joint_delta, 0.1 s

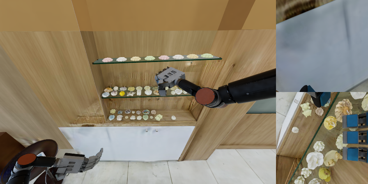R joints 20 85 124 80 -14 -49 -48, 659 -164 360, 20 -28 -94, -96 15 -25, 40, tips -99 -62 138, -101 -114 137, -76 -132 134, -50 -148 131. L joints -79 -76 -124 86 -71 -107 -2, 462 429 -75, 89 27 -37, 28 -96 -4, 145, tips -105 36 147, -157 205 127, -127 222 126, -95 235 127. Torso joints 385. Base. Camera 122 1 691, 85 1 -53, 1 -100 -1

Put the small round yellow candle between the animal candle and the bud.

R473495504458474522508502t500500500i500501500m500501500 L500500500500500500500499t500500500i500500500m500500500r500500500 B500500500
